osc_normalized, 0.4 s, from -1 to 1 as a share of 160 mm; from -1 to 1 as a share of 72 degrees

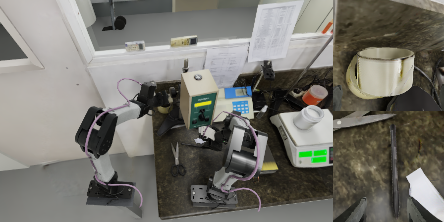R 229 -200 73, 6 58 -82, 99 -16 -4, 36. L 451 36 143, 72 -32 -61, -1 -89 45, 89. Camera -171 -42 927, 57 4 -82, 5 -100 -1

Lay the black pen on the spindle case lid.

[-0.001, 0.005, 0.000, 0.001, 0.002, 0.003, 0.20, 0.000, 0.000, 0.000, 0.000, 0.000, 0.000, -0.99]
